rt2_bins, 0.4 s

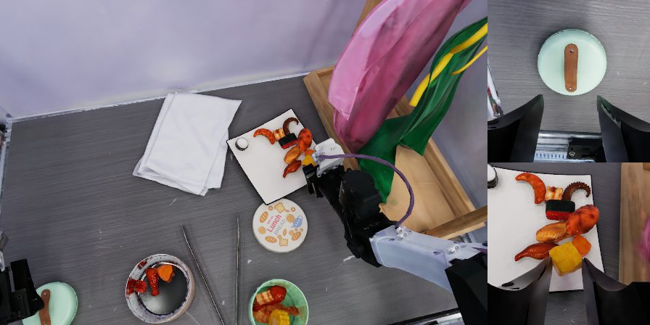R 428 -238 76, 94 14 -32, 22 -95 21, 34. L 250 418 102, 29 1 -96, 5 -100 1, 57. Camera 147 2 769, 42 -10 -90, -22 -98 0

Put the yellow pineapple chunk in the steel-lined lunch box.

0 122 205 152 118 164 164 255 128 128 128 128 128 128 87
